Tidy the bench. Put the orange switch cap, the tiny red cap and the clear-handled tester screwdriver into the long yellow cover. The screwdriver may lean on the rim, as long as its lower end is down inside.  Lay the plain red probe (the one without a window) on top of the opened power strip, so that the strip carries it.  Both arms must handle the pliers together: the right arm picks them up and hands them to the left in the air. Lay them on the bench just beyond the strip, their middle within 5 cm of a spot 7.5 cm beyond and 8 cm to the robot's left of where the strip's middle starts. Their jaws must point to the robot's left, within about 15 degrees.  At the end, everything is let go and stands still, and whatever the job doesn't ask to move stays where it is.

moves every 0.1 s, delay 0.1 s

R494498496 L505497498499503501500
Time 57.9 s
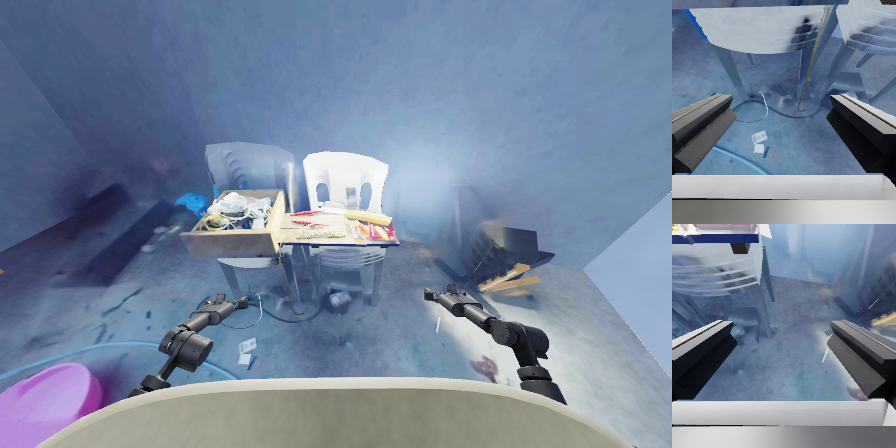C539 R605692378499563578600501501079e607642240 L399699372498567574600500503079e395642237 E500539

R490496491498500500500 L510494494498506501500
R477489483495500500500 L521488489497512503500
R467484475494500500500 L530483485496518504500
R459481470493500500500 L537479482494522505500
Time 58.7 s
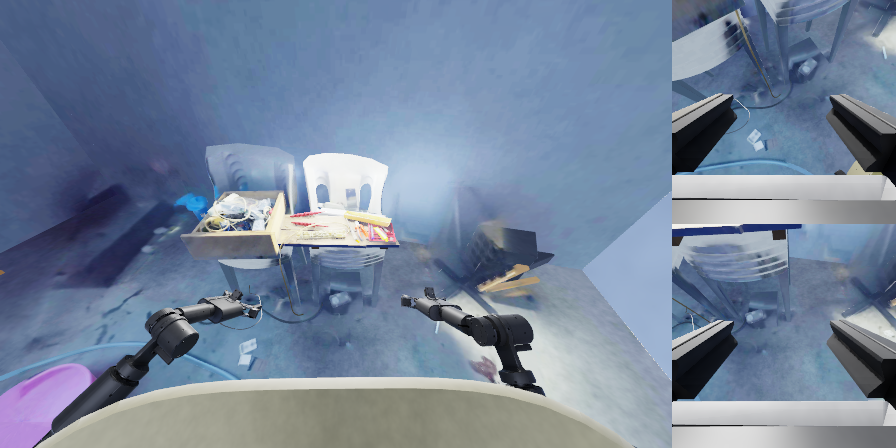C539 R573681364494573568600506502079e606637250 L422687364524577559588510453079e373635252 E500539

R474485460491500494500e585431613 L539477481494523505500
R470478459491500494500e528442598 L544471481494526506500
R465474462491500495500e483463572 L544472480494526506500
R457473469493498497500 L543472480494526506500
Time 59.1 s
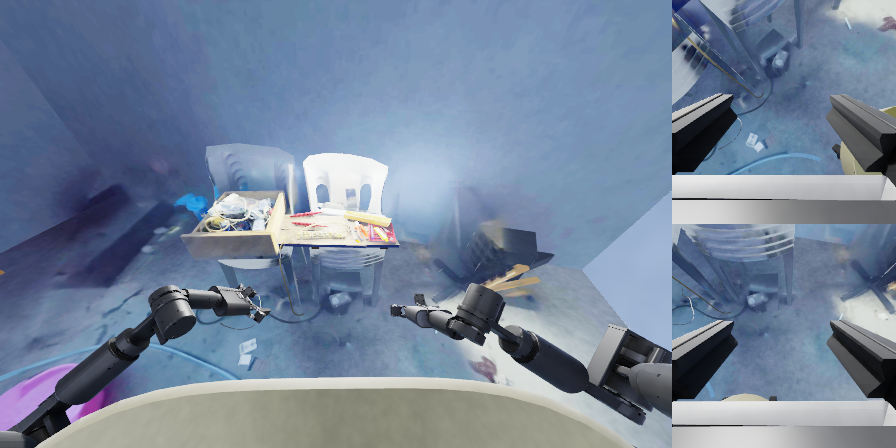C539 R560673349500581558600500500079e625622281 L439678355535585540563510423079e369628269 E500539

R452476468492499500500 L544471481494527506500e511472556
R452477467492500501500 L545471480494527506500
R453477468492500500500 L543471481494525506500
R454478469492499500500e444489515 L540473482494523505500
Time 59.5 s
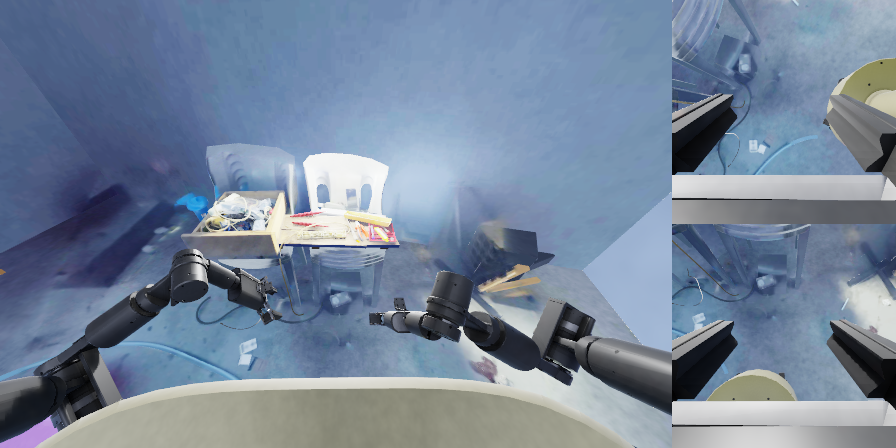C539 R540664334500588548600499500079e603620292 L457667347537592516527506404079e376616290 E500539

R462482474494499501500e456488511 L534478485496519504500
R470486479495499500500 L527482488497515503500
R481491486497500500500 L518487492498511502500
R488494491498500500500 L512492495498507501500
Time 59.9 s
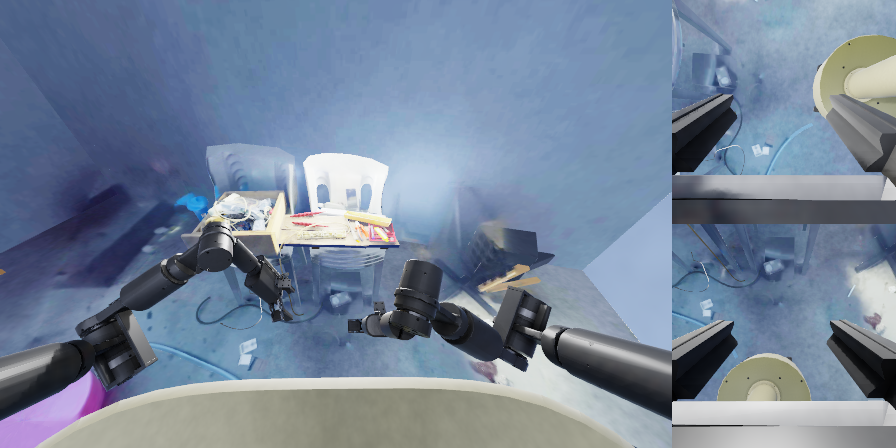C539 R526657325499591541600500501079e587616295 L468659343534594503504502400079e386608302 E500539

R495497495 L507496496499503500500
R498499498e501496503 L503498497e505503498
Re503497503 L502499498
L503499498
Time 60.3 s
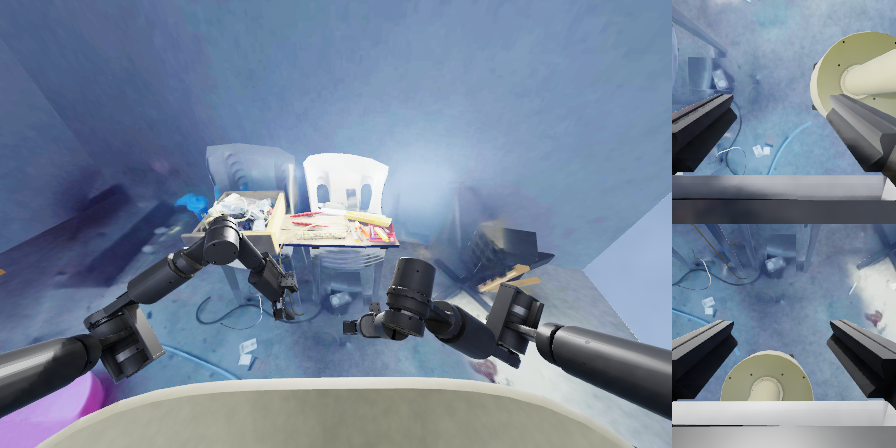C539 R525656324500591541600500501079e584615296 L469659342533594501503501400079e388607304 E500539

L502498498
L502499498
L502499498
L502498498
L502499498
L502499498
L502499498
L502499498
L502499498
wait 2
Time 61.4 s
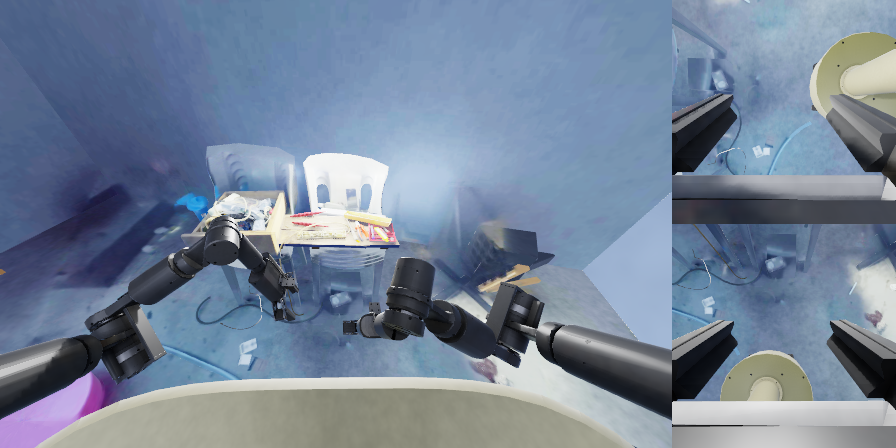C539 R525656324500591541600500501079e584614297 L470659342534594501502501400079e389607304 E500539

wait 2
B505500500
B510500500
B515500500
B518501500
B519501500
B519501500
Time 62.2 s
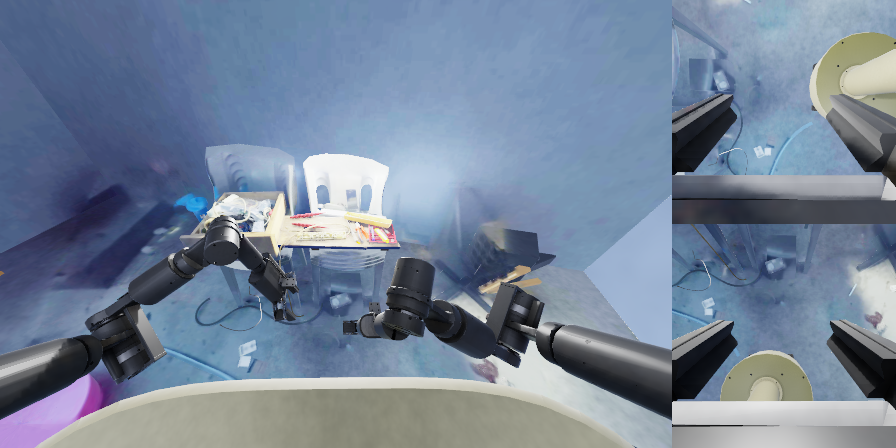C539 R525656323500591541600500501079e583614295 L469659341534594501502501400079e388607304 E500539

B519501500
B519502500
B519502500
B519502500
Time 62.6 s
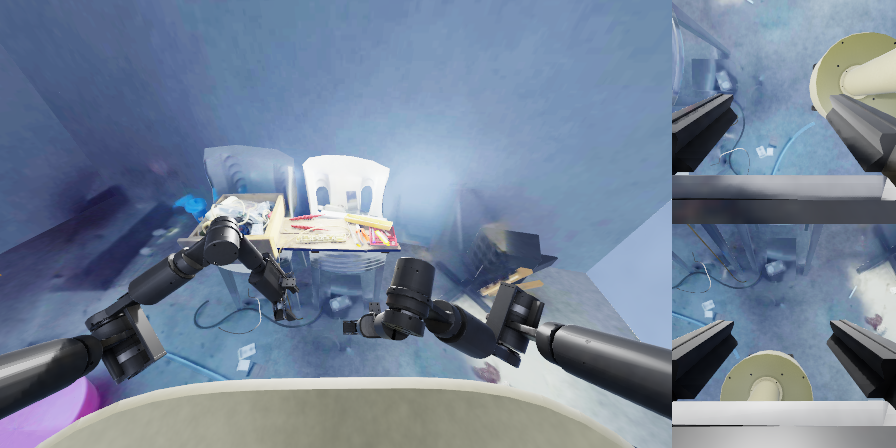C540 R523658322500591541600500501079e582616294 L468660340534594501501501400079e387608302 E500539

B519502500
B519502500
B519502500
B519502500
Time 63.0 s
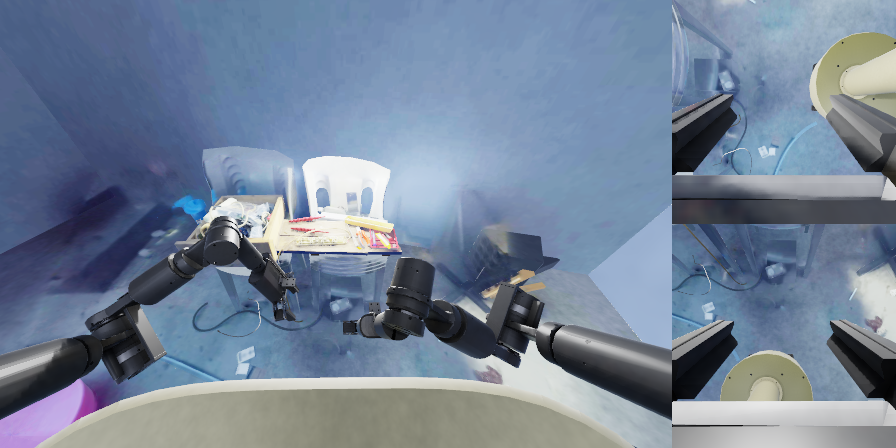C540 R523658323500591541600500502079e582616296 L467660340534594501503501400079e387608302 E500539

B519502500
B519502500
B519502500
B519502500
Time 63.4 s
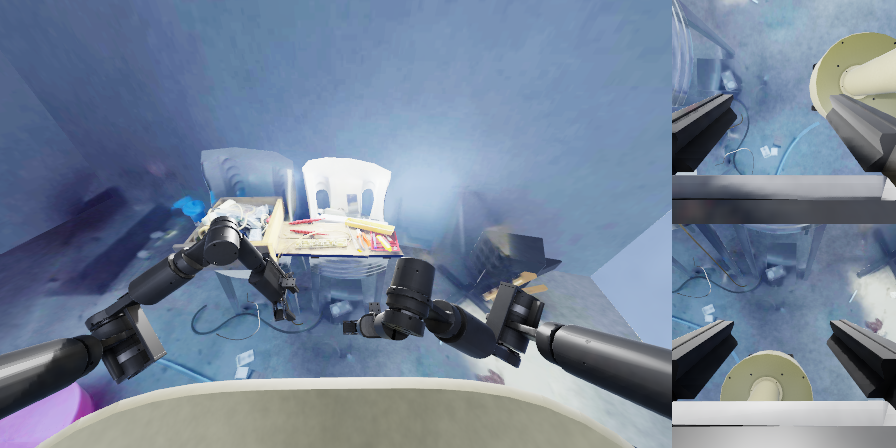C540 R521658324500591541600500500079e579616295 L466660342534594501501501400079e385608305 E500539

B518502500
B518503500
B518503500
B519503500
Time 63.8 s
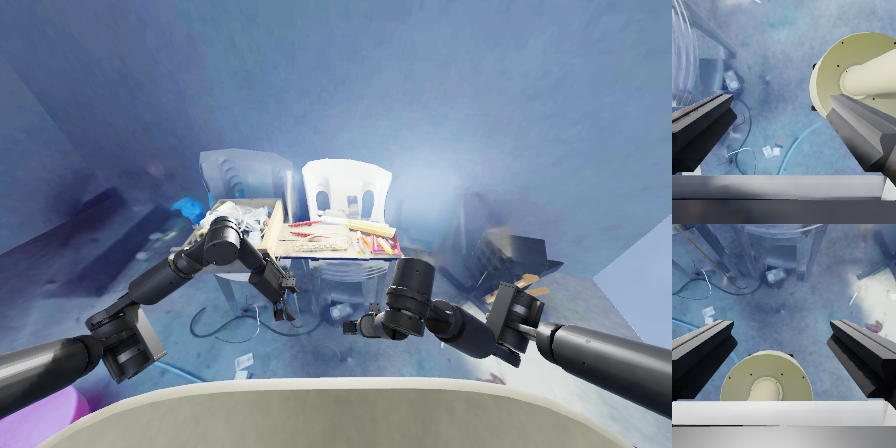C539 R525658321500591541600500502079e583616293 L469660339534594501502501400079e388608300 E500539

B519502500
B519502500
B519502500
B519502500
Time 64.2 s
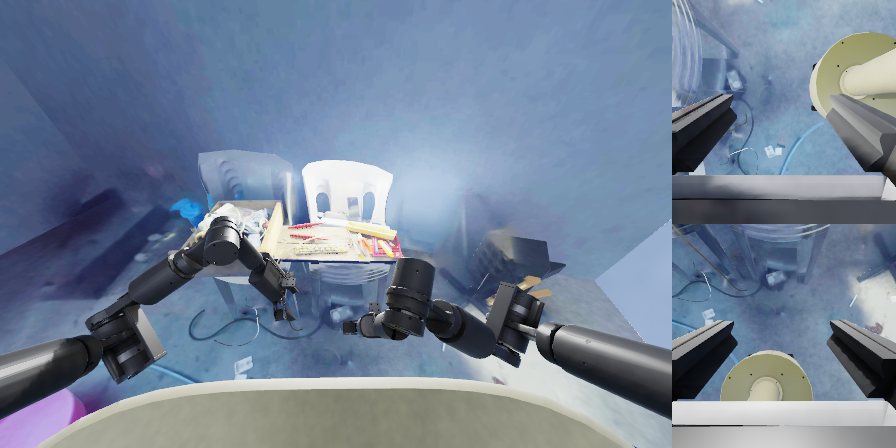C539 R524655325500591541600500501079e583613297 L469657343534594501502501400079e388605305 E500539

B519502500
B519502500
B519502500
B519502500
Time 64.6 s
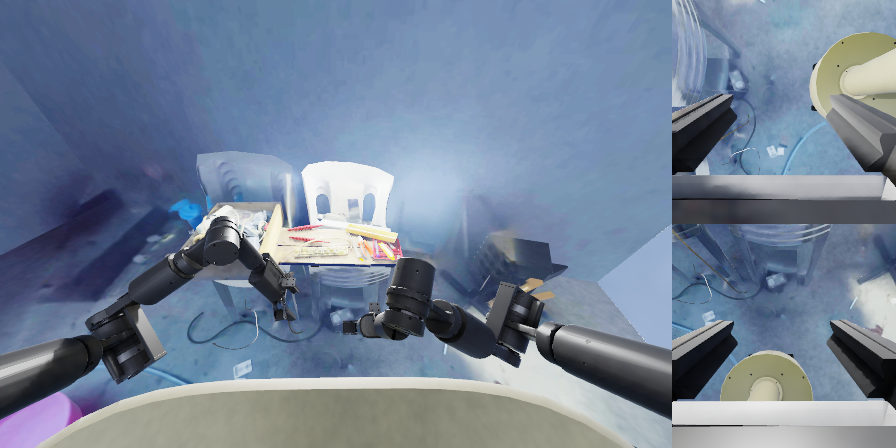C539 R525656324500591541600500501079e583614296 L469658342534594501502501400079e389606304 E500539

B519502500
B519502500
B519502500
B519502500
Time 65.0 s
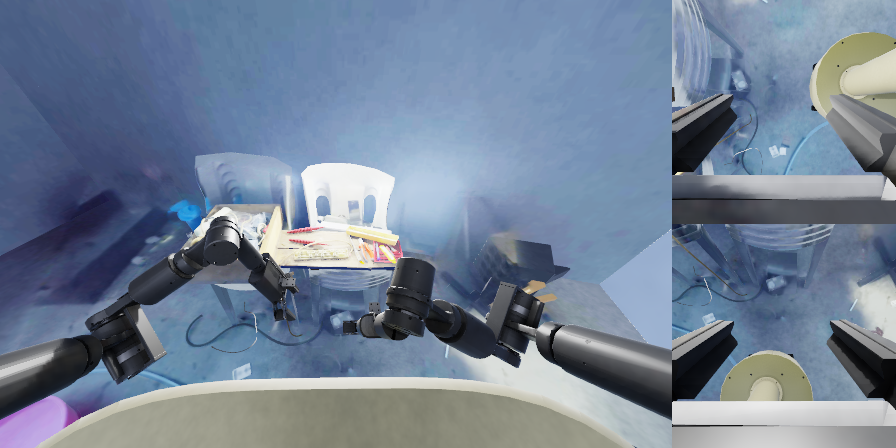C539 R523661326500591541600500501079e581619298 L467663344534594501502501400079e386611306 E500539

B519502500
B519502500
B519503500
B519503500
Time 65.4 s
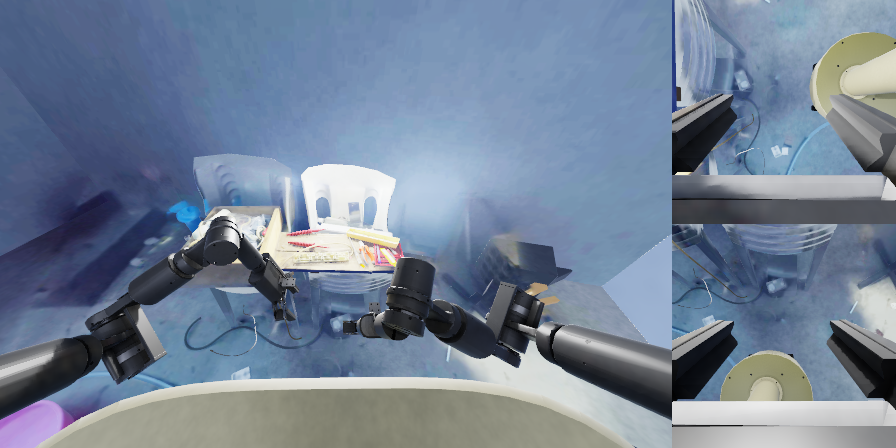C539 R523655325500591541600500501079e582614297 L468658343534594501502501400079e387606305 E500539

B519503500
B519502500
B519502500
B519502500
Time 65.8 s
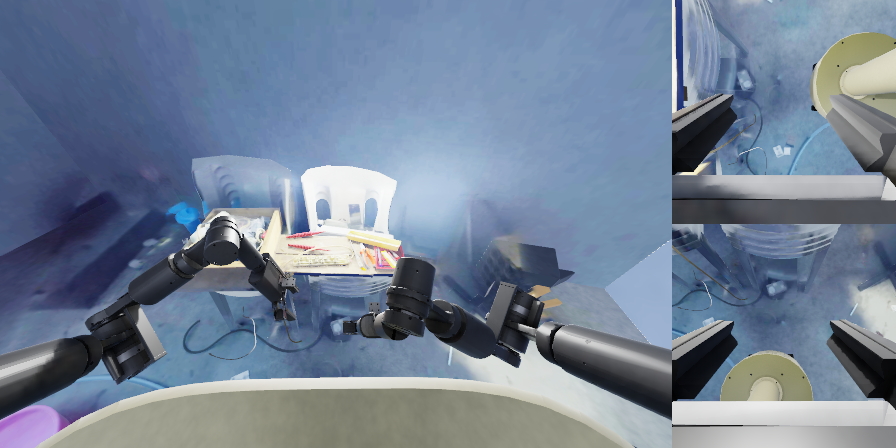C539 R524655318500591541600500502079e583613291 L468658336534594501503501400079e388606297 E500539

B519502500
B519502500
B519502500
B519502500
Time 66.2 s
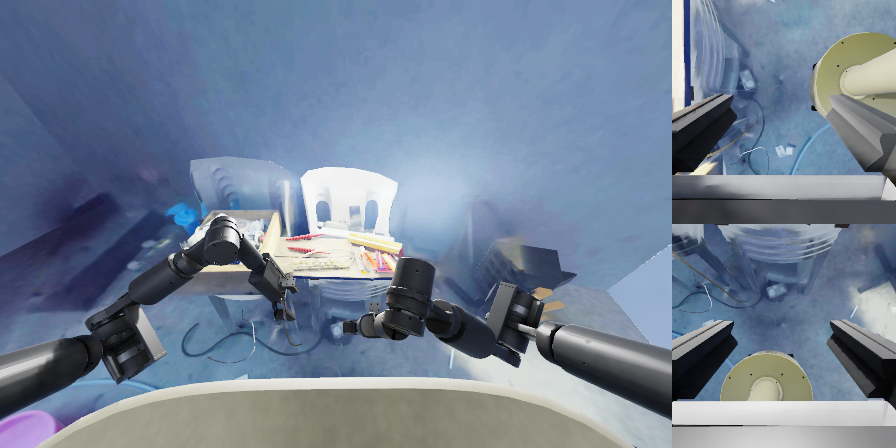C539 R525656325500591541600500501079e583614297 L469659343534594501502501400079e388607305 E500539

B519502500
B519502500
B519502500
B519502500
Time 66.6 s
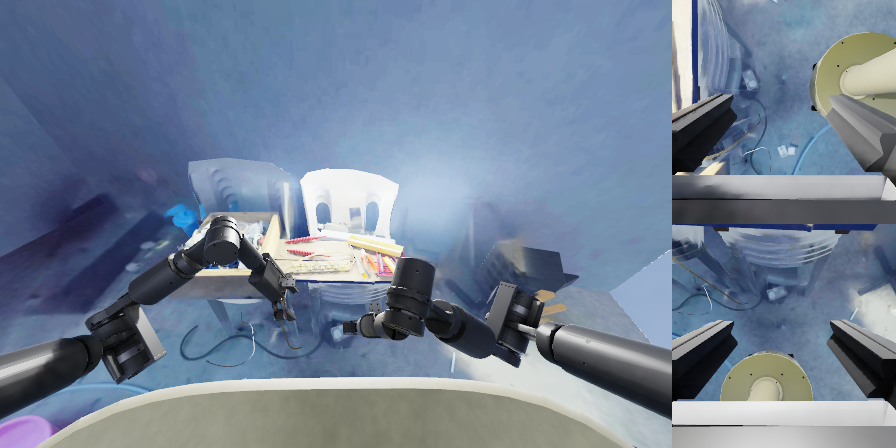C540 R523657322500591541600500501079e581615293 L467659340534594501501501400079e387607302 E500539

B519502500
B519502500
B519503500
B519503500
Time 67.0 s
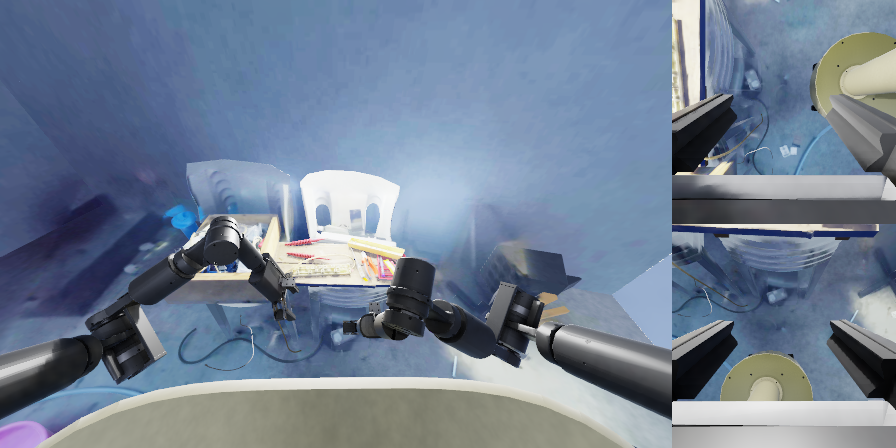C539 R524654324500591541600500501079e582612296 L468657342534594501501501400079e387605305 E500539

B519503500
B519502500
B519502501
B518502500
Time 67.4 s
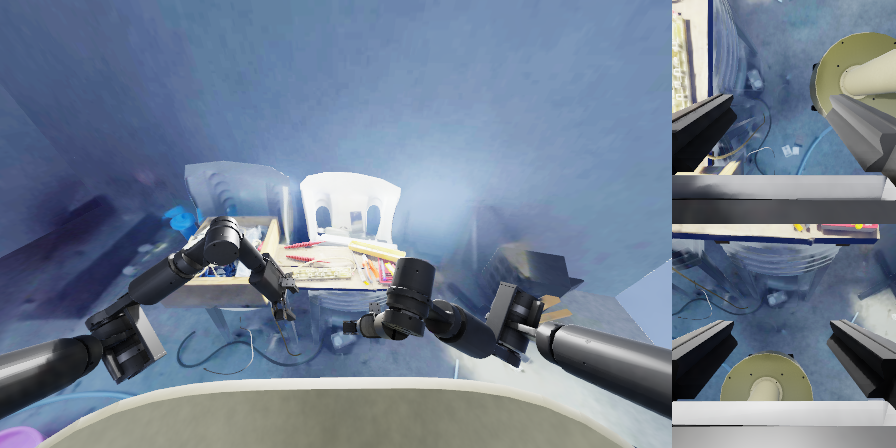C540 R529661321500591541600500501079e587619293 L473663339534594501502501400079e392611301 E500539

B518502500
B518502500
B519502500
B519502500
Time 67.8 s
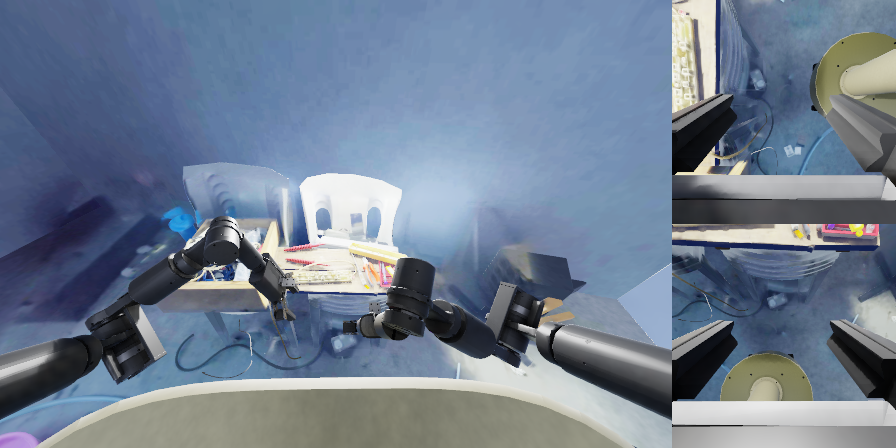C539 R523655324500591541600500502079e582613297 L467658341534594502503501400079e387606302 E500539

B519502500
B519502500
B519502500
B519502500
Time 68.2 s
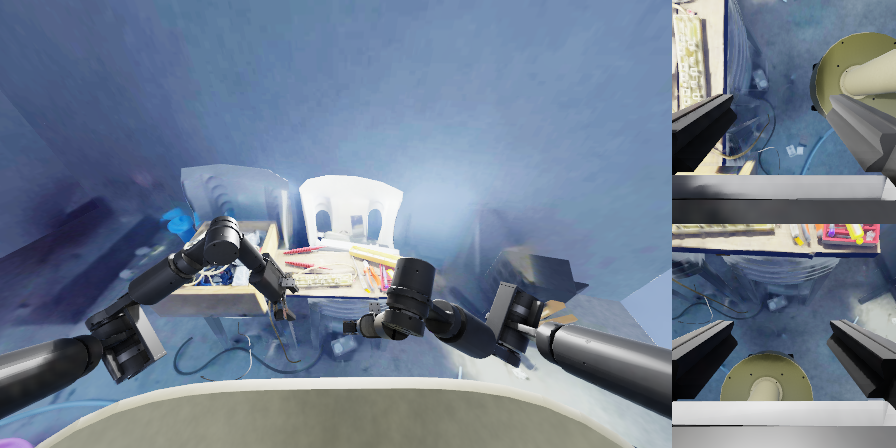C540 R524659322500591541600500501079e582617294 L468662340534594501502501400079e387610302 E500539

B519502500
B519502500
B519502500
B519502500
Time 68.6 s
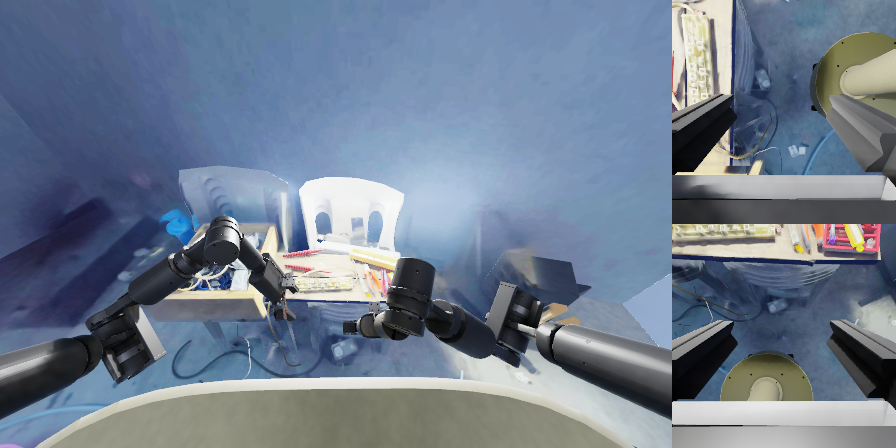C539 R524655323500591541600500502079e582613295 L468658341534594501503501400079e387606302 E500539

B519503500
B519503500
B519503500
B519502500
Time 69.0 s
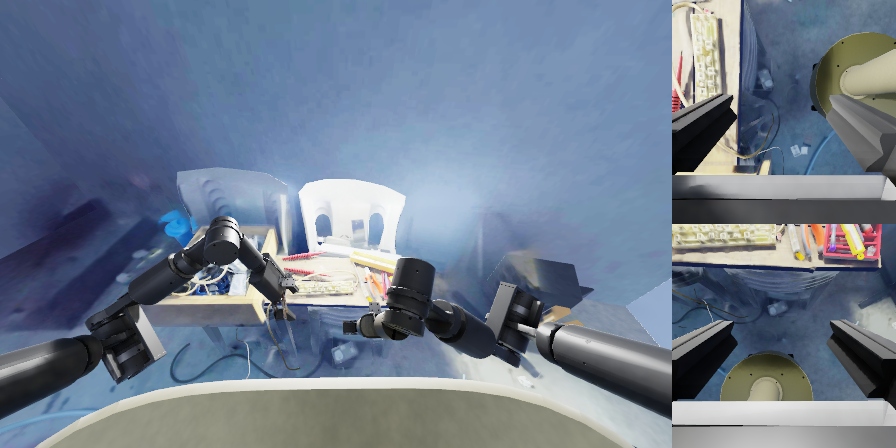C539 R526658322500591541600500501079e585616294 L470660340534594501502501400079e390608302 E500539

B519502500
B519502500
B519502500
B519502500
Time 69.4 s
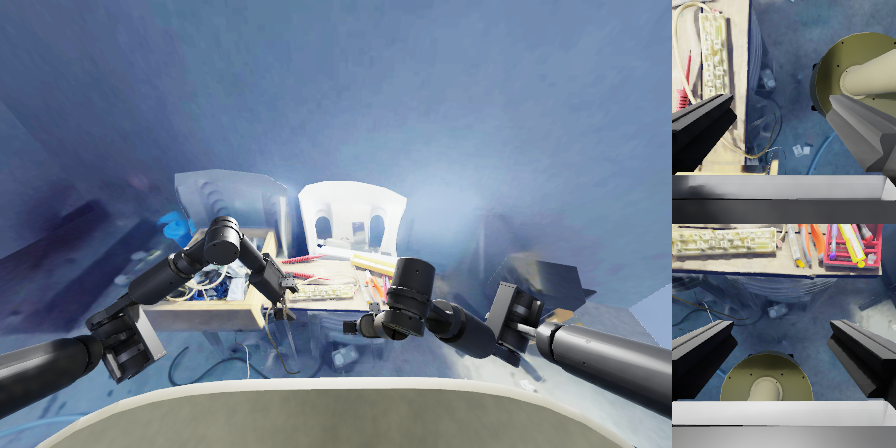C540 R524657325500591541600500501079e582615297 L468659343534594501502501400079e387608305 E500539

B519502500
B519502500
B519502500
B519502500
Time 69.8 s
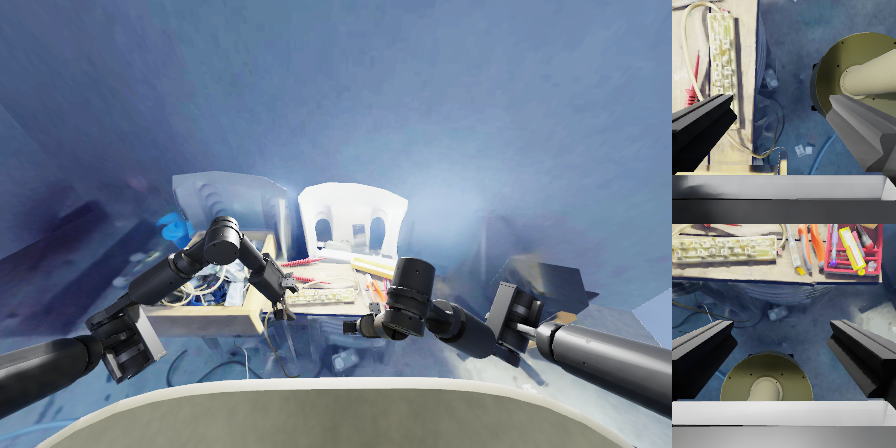C539 R525655323500591541600500502079e584613296 L469658341534594501502501400079e389606303 E500539

B518502500
B518502500
B518502500
B519502500
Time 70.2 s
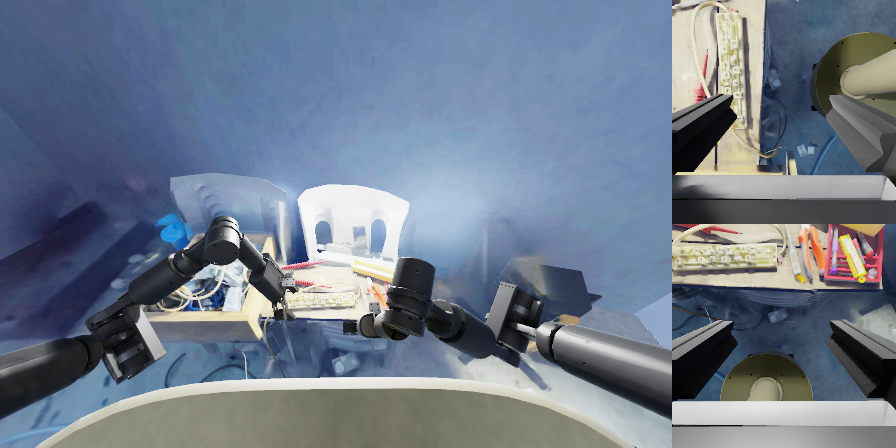C540 R525660322500591541600500502079e584618295 L470662340534594501503501400079e389611301 E500539

B519502500
B519502500
B519502500
B519503500
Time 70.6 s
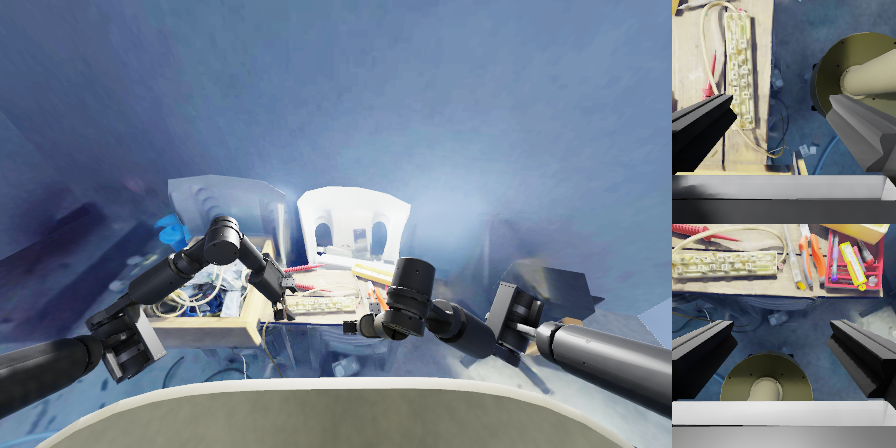C539 R525657323500591541600500501079e584615295 L470660341534594501502501400079e389608303 E500539

B519503500
B519503500
B519502500
B519502500
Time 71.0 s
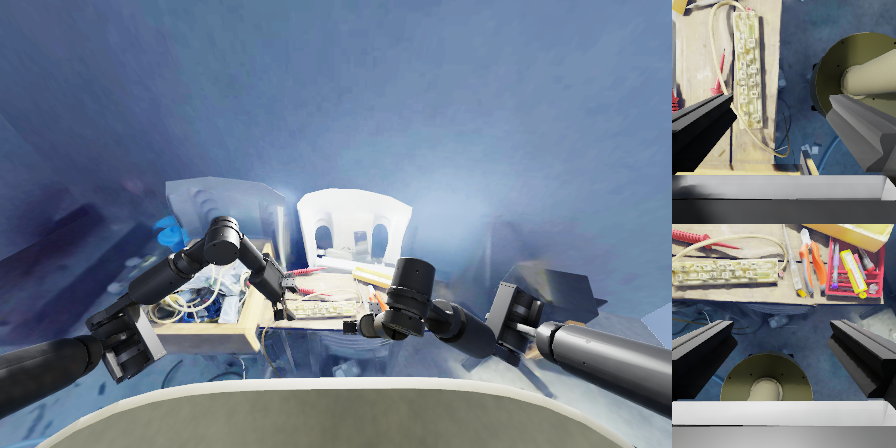C539 R525660322500591541600500500079e583618293 L469662340534594501501501400079e388610302 E500539

B519502500
B519502500
B519502500
B519502500
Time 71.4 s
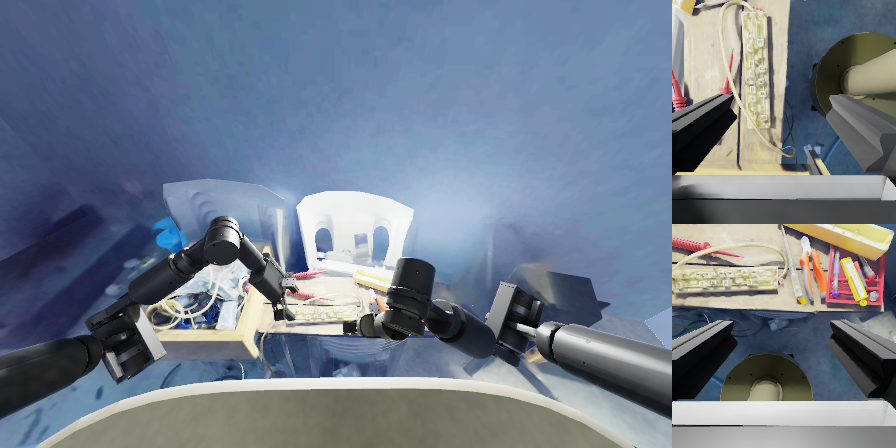C539 R524655325500591541600500502079e583613298 L468658343534594501502501400079e388606304 E500539

B519502500
B519502500
B519502500
B519502500
